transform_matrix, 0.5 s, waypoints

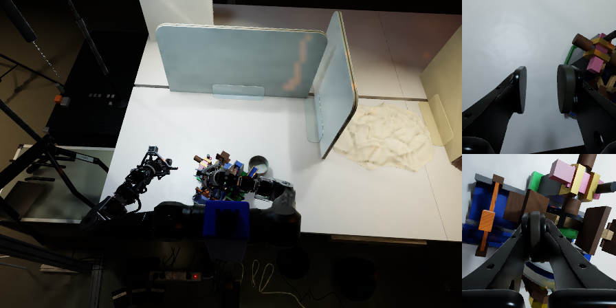R 284 85 181, 39 39 -83, 92 -21 33, 0. L 319 270 238, 67 -19 -72, -10 -98 17, 31. Camera -200 -13 1278, 48 1 -88, 4 -100 1
right matrix: 0.047 0.921 0.387 0.284 0.896 -0.210 0.392 0.085 0.442 0.328 -0.835 0.181; gripper: 0.000
left matrix: 0.735 -0.097 0.671 0.319 0.045 -0.981 -0.191 0.270 0.677 0.170 -0.716 0.238; gripper: 0.031

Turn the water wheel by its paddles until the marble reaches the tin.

right matrix: -0.094 0.906 0.412 0.243 0.930 -0.068 0.362 0.107 0.356 0.418 -0.836 0.162
left matrix: 0.734 -0.088 0.674 0.320 0.050 -0.982 -0.183 0.270 0.678 0.168 -0.716 0.239
